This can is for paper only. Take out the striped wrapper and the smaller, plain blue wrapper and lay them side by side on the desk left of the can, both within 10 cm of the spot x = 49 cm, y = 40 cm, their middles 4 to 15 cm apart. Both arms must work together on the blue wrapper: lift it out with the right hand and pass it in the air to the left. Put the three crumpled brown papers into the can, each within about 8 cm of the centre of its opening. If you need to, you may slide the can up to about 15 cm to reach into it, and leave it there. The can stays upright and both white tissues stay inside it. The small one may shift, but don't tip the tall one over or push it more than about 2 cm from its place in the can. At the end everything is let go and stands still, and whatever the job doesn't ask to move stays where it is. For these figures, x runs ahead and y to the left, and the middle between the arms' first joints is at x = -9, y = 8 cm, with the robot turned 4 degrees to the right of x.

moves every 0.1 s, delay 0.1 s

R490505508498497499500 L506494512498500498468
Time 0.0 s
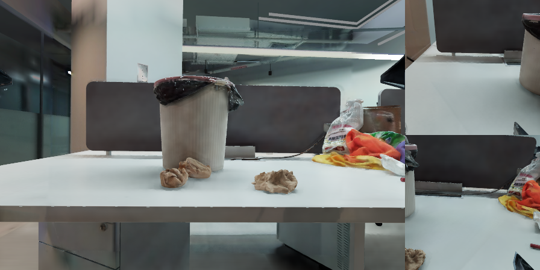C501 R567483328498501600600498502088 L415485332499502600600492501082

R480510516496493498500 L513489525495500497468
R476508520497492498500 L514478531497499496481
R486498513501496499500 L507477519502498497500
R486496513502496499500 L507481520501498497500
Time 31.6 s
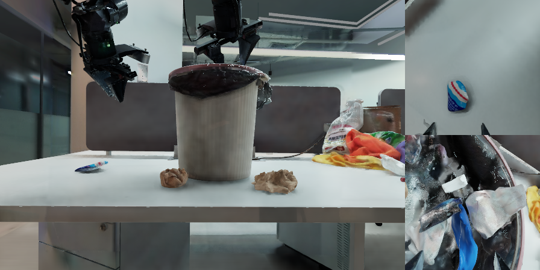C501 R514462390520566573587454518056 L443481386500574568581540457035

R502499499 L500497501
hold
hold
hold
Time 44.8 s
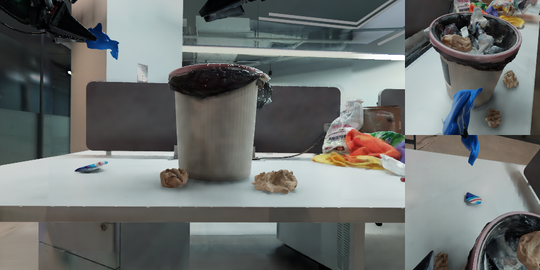C501 R497447358417548530520474595040 L434453374586532539546483413005

R516517491497498498500 L481518512489491495496
R518521490496498498500 L479521513488490495496
R514518492496498498500 L482518511490491496496
R515519493496498498500 L481520511490490496496
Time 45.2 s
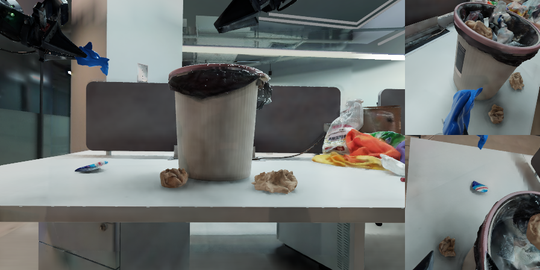C501 R505454357419551528519477595040 L425462379582533546556467424005

R517522492496498498500 L479522513488489495496
R513518492497498499500 L484518511490491496496
R513519493497498499500 L483519511489490496496
R515522494496497498500 L481522513488489496496
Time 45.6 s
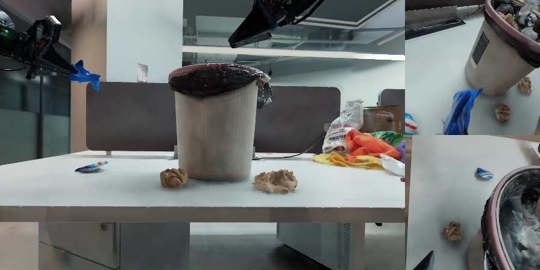C501 R509460355420554526518479596040 L419468383578536551562457434005

R512518496497498499500 L485518510491491497496
R512522496496498499500 L485521510489490496496
R514527496495498498500 L482522513488489495496
R511520497496498499500 L486518510491491496496
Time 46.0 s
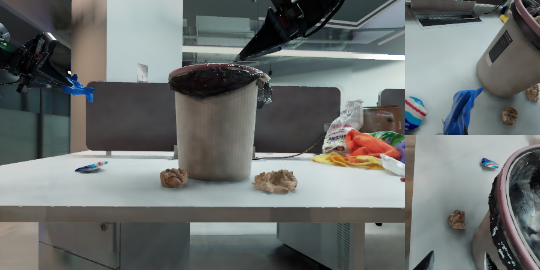C501 R515468355421557524516481597040 L413477387574539555567446449005

R511523496495498498500 L485520509490490496496
R514527496495497498500 L483522512488488496496
R510522496495498499500 L488518509491492497496
R511523497495498499500 L487520509489491496496
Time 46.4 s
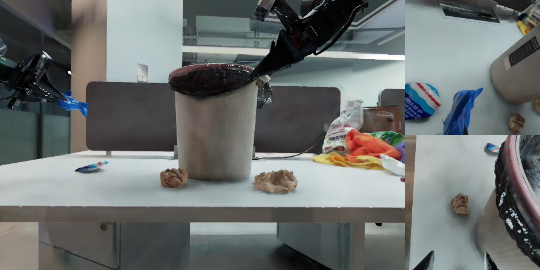C501 R521477356423561521515485598040 L408485391568544558570437466005

R513526498495498499500 L484522511488488495496
R518534499494498498500 L481529513485485495496
R518534498494498497500 L481530513485485495496
R517532499494497497500 L482530512485486495496
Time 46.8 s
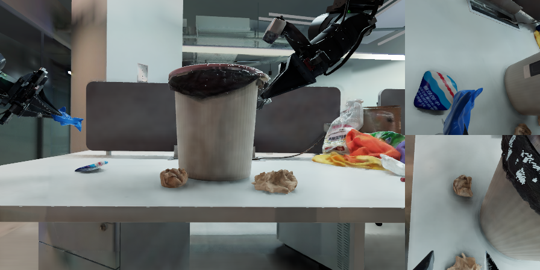C501 R527487357425564518513488598040 L402496395562551560569429489005

R517533499493498497500 L482529512485485495496
R518533500493498497500 L483529511485485495496
R518532500494498497500 L485529511485485495496
R518531500494498497500 L488528508486486495496
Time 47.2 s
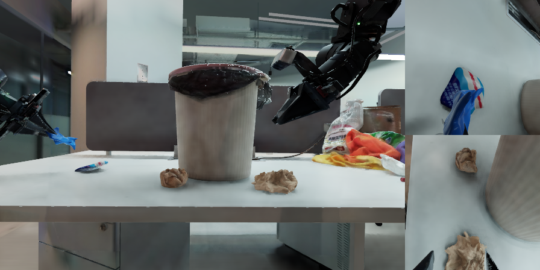C501 R534499359428568512511494599040 L396508399554559559564425516005

R516527500495498497500 L490525506488487496496
R512520499496499498500 L492518505491490497496
R508515498496499499500 L495515504495494498496
R506512498496499499500 L498513503498497499496
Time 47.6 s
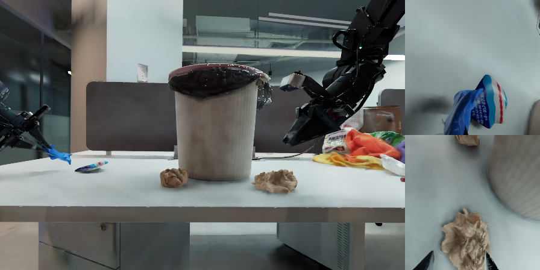C501 R540507361430571509510496599040 L393517400549564558558426533005

R506511497496499499500 L499512501
R505509496496499499500 L499511500
R504507496496500500500 L499509501499499500496
R503507496496500500500 L499508501
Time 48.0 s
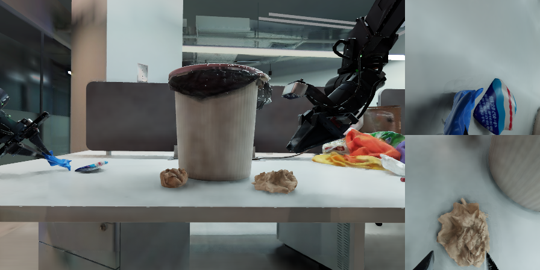C501 R541510361431572508509497600040 L393521400549565558558426534005

R503507496496500500500 L500508500
R503507496496499500500 L500508500
R502506496497499500500 L500507500
R501504495497500500500 L500504500
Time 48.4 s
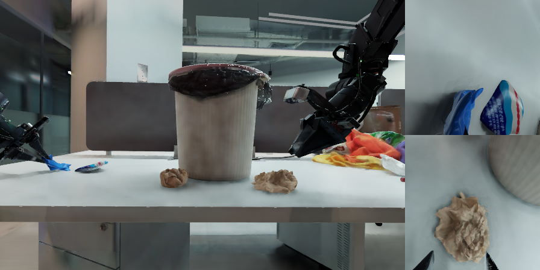C501 R543512362431572507509498600040 L393524400549565558557426535005

R500502495497500500500
R499502495497500500500
R499501494497500500500
R499501494497500501500
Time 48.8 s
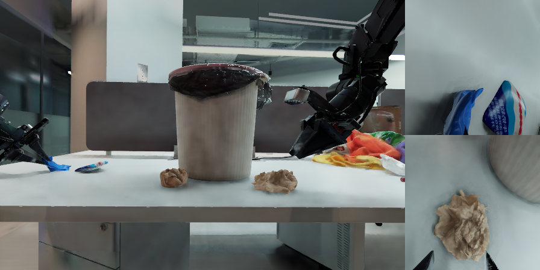C501 R543512362431572507509498600040 L393524400549565558557426535005

R499501495
R499501497
R499500498
hold
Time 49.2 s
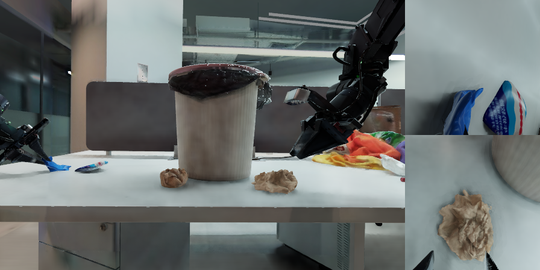C501 R543512361431572506509500600040 L393524400549565558557426535005

hold
hold
hold
R500500500500500500540 L500500501500499500526
R500500500500500500540 L500500501500499500526
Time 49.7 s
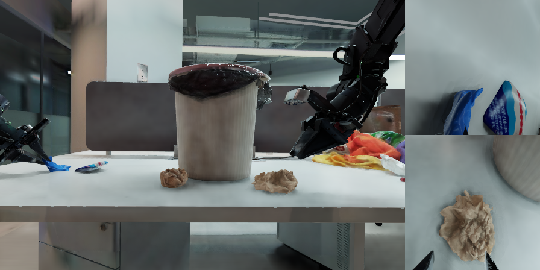C501 R543512361431572505509501600064 L393524400548565558557426535019

R500500500500500500534 L500499500500500500518
R500500500500500500514
R500500500500500500505
hold
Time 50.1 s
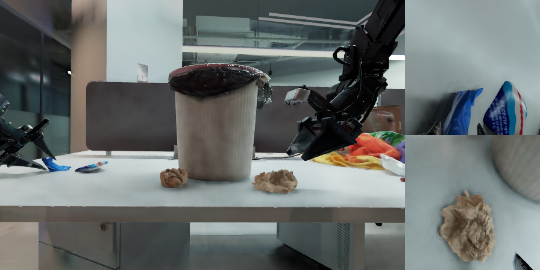C501 R543512361431572505509501600087 L393524400548565558557426536029

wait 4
L493489492
L487478484
L488478486
L497479481502502503500
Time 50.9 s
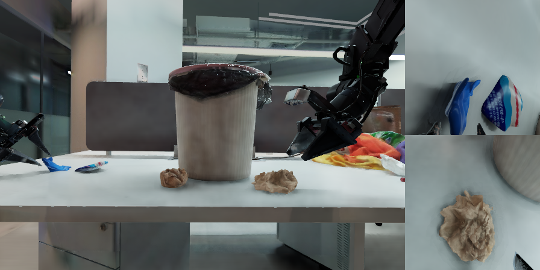C501 R543512361431572505509501600087 L389518397548565559557426535029

L508480474503505505500
L510478476504505507500
L517485481505505509500
L526494481505506510500
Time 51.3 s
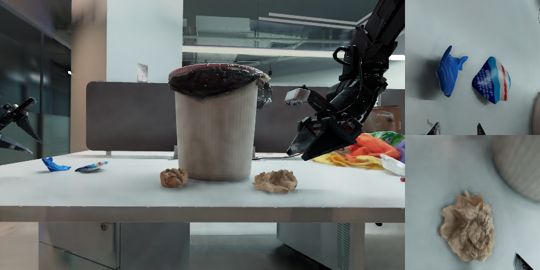C501 R543512361431572505509501600087 L393511388546566559564429529029

L533497483506507510500
L519497491505504507500
L518498493505504508500
L525500490506504510500
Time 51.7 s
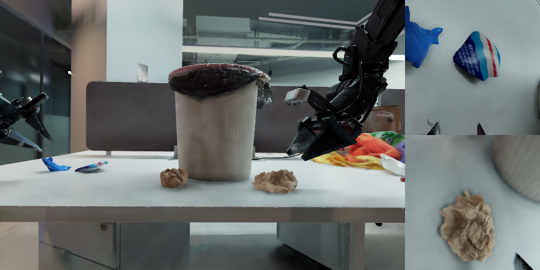C501 R543512361431572505509501600087 L403510382544568559573435520029

L534500488507506511500
L522499495505504507500
L519500495505503507500
L525502491505504509500
